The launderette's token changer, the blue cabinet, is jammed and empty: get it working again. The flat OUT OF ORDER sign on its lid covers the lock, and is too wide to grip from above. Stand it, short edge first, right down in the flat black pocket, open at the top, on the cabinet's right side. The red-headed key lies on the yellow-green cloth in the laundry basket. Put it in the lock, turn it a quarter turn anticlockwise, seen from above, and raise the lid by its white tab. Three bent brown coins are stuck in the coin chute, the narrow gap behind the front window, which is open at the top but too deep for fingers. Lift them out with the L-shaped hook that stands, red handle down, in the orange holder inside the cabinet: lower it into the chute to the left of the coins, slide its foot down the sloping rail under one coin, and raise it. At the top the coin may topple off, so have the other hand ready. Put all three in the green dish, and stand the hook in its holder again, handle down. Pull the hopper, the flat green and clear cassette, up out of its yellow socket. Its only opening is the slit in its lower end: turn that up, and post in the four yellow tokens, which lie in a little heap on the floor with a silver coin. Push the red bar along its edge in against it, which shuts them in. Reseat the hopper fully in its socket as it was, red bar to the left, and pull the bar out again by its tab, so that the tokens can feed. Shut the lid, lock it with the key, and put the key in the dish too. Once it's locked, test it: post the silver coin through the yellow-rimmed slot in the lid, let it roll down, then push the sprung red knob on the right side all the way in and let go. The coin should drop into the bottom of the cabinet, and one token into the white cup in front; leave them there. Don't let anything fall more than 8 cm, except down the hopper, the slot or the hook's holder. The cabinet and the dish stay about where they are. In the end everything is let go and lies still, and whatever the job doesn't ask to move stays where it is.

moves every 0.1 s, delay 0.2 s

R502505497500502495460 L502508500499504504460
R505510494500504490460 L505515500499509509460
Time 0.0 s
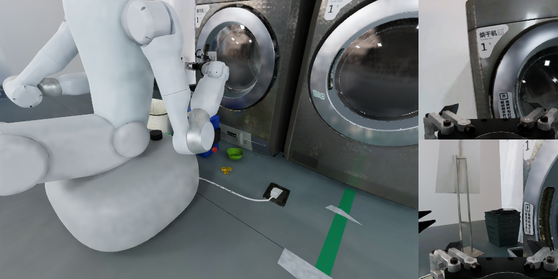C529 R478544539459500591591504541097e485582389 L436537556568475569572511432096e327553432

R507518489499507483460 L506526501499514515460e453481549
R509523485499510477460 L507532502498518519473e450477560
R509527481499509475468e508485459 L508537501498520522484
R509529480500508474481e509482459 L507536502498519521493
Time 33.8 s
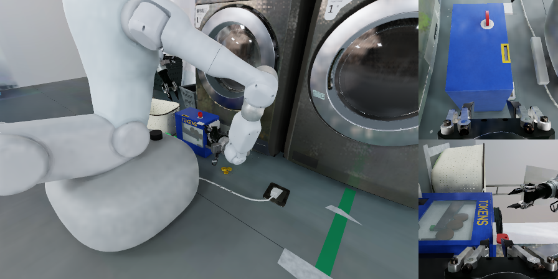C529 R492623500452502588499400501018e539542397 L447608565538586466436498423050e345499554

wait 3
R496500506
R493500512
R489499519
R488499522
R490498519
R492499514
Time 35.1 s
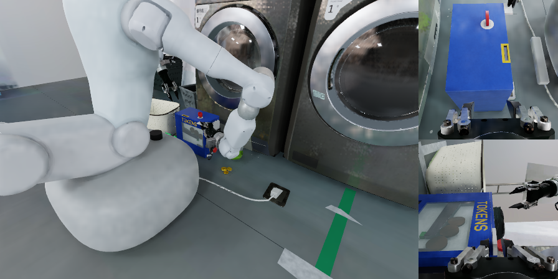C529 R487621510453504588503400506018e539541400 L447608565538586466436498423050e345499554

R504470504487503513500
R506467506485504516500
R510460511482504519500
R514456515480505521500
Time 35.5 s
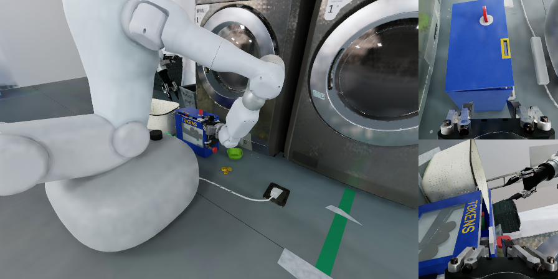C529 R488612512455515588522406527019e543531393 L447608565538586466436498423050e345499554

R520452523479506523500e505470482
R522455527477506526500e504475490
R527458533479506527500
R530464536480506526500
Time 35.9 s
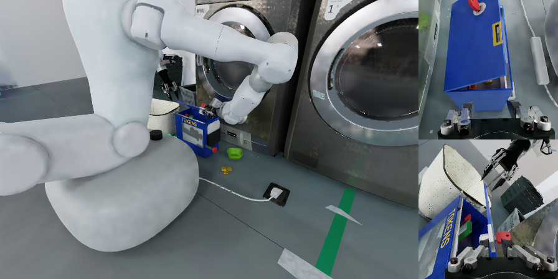C529 R495598519454530583555436554019e546519389 L447608565538586466436498423050e345499554

R530476536480505525500
R531482537482505523500
R529490534485505520500
R527494531486504518500e500510530
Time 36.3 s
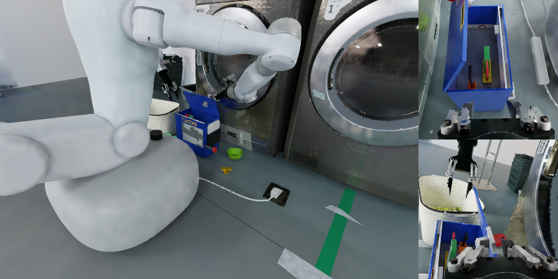C529 R505587533447536577577482562019e548515396 L447608565538586466436498423050e345499554

R522499525489503515500e499512526
R521499523492504513500
R516502518493503510500
R514503515494502508500
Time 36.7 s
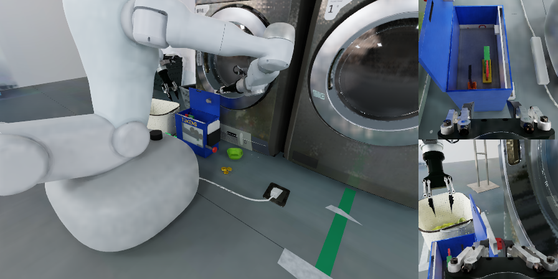C529 R513586543441536572580512559019e548517406 L447608565538586466436498423050e345499554

R508502509497501504500
R505501504
R502501501
hold
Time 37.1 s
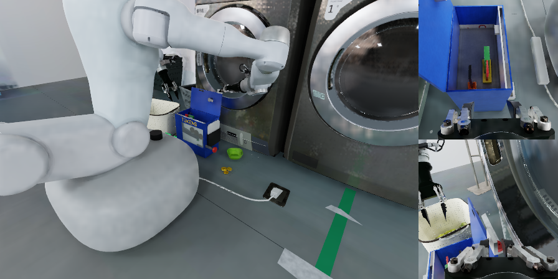C529 R516586546440536571580521557019e548519412 L447608565538586466436498423050e345499554

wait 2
R506497492500500499505
R511493484501500499505
R509492474501496495500
R503494467501492492500
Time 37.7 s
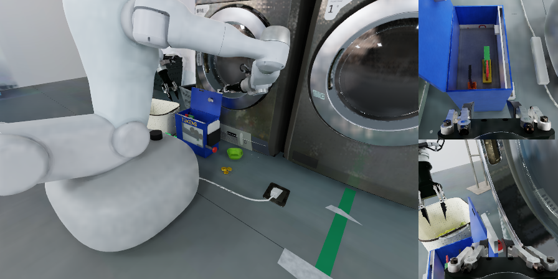C529 R519585544440536572580520557022e548517409 L447608565538586466436498423050e345499554

R488500466501486488500
R477510466501481485500
R461518484497483485500
R453525501493489485500
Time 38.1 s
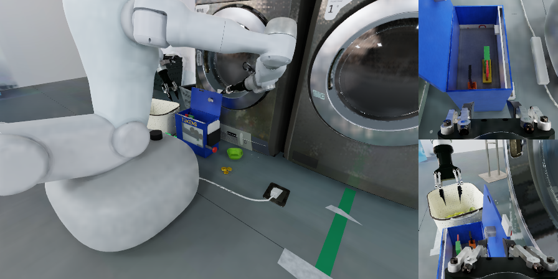C529 R515586530435546560570505572023e549513406 L447608565538586466436498423050e345499554

R442527517492493488500e498507531
R441528524492496490500e495513539
R442528529492498491500
R444527531492498490500
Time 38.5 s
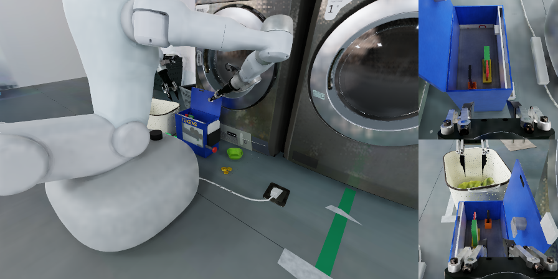C529 R497599535441565548564501577023e548513416 L447608565538586466436498423050e345499554

R449533532492498491500
R455537535493498492500
R466536533494498493500
R472531531496498495500
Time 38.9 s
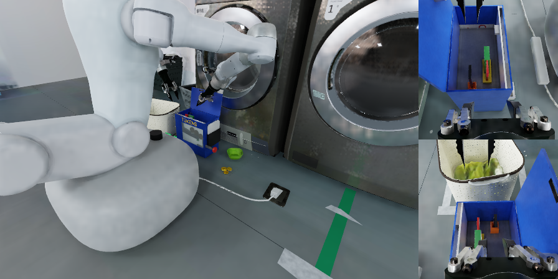C529 R479612548450577540564501577023e542518436 L447608565538586466436498423050e345499554

R483522522497500496500e479513531
R490515513498500497500
R495506508
R499501503
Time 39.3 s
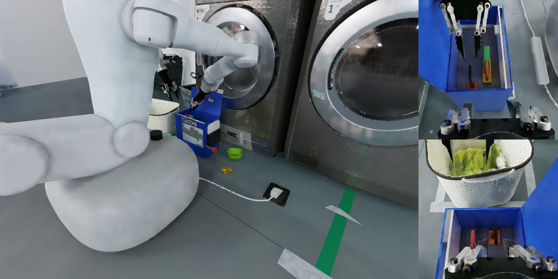C529 R470621557454581536563501578023e534523451 L447608565538586466436498423050e345499554

hold
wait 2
R497506503
R494512505
R490518507
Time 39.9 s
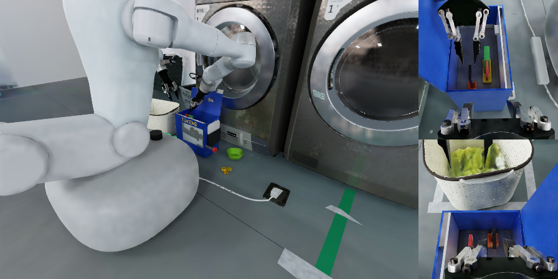C529 R470622558455582536563501578023e531524453 L447608565538586466436498423050e345499554

R490520509
R491517508499501500500
R493513506
R496507503
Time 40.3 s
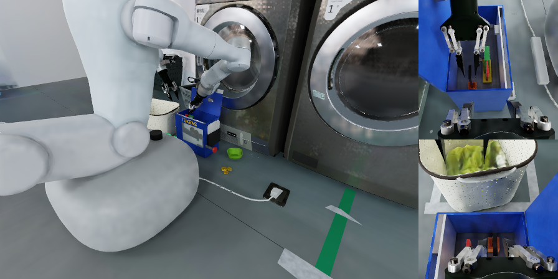C529 R466629561455582536563501577023e528528456 L447608565538586466436498423050e345499554

R499503501
hold
hold
hold
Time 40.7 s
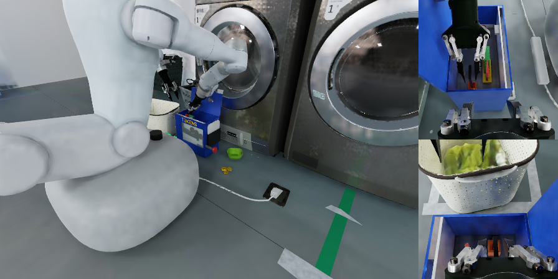C529 R465631562455582536564502577023e526529458 L447608565538586466436498423050e345499554

hold
R500500500500500500477 L500500500500500500480
R500500500500500500477 L500500500500500500480
R500500500500500500486 L500500500500500500486
R500500500500500500495
R500500500500500500495
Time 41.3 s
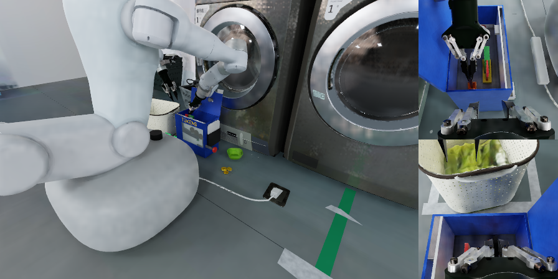C529 R465631562455582536564502577006e526529458 L447608565538586466436498423031e345499554

R500500500500500500495
hold
R500488500
R500476500
R499452501
R499437501
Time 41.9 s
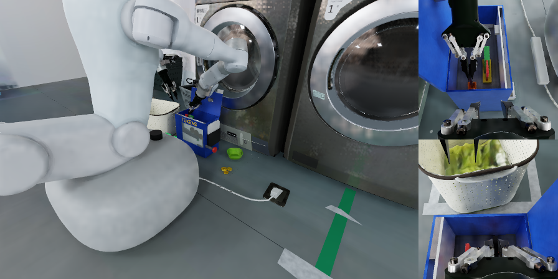C529 R465627562455582535564502577006e528526457 L447608565538586466436498423031e345499554

R499429500
R499431498
R502434486506498505494
R505436476510498509494
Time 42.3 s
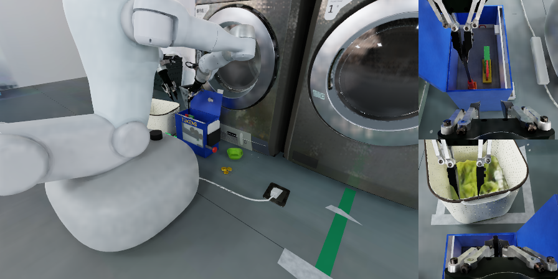C529 R465601562455582535564502577006e534515452 L447608565538586466436498423031e345499553

R512462471514488501494e525474457 L498496499504500496500
R513478476521477492494e517473468 L495492498509500493500
R513496475521473487494 L490484493515500488500
R513501475520474487494 L490478490519501483500
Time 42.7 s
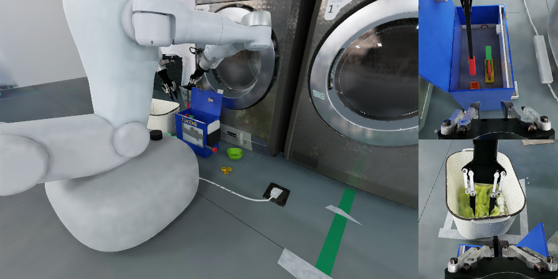C529 R468582554446572544548483586006e543506440 L446606566543586472436507423031e339499549

R512499479520475486494 L488476485521503483500
R513499480521475486494 L489476484523504486500
R512499480522475486494 L492473480523507488500
R513499480522476486495 L493473479523509489500
